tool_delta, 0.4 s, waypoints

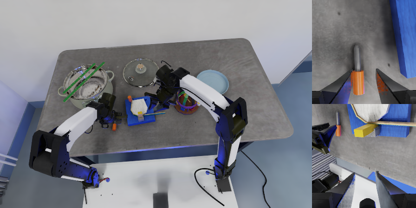R -33 727 390, -54 81 -23, 83 56 1, 25. L -237 842 387, 3 97 25, 100 -4 1, 31. Camera 891, -2 87 50, 100 2 0

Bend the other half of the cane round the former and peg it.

R500500500500500500501 L501491498504502499499
